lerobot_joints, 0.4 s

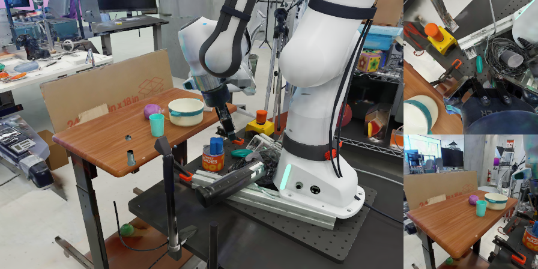R joints 0 -9 3 -170 -21 142 -25, 244 -23 45, -26 -24 -93, -72 69 2, 35. Camera -257 693 509, 58 -67 -47, -75 -66 0
{"j1.pos": -0.3, "j2.pos": -9.4, "j3.pos": 3.4, "j4.pos": -169.7, "j5.pos": -21.1, "j6.pos": 142.5, "j7.pos": -24.6, "grip.pos": 40}

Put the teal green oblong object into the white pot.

{"j1.pos": -0.6, "j2.pos": -10.3, "j3.pos": 3.8, "j4.pos": -172.3, "j5.pos": -23.9, "j6.pos": 145.8, "j7.pos": -23.5, "grip.pos": 41}
